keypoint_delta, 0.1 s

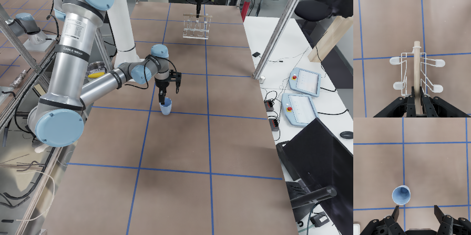R -63 798 683, 2 100 -2, -8 -2 -100, 88. L 189 780 1593, 0 100 0, -12 0 -99, 15. Camera 1005, 1 82 57, 100 -1 0

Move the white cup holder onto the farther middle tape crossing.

R499495495 L515494387502499513499500485
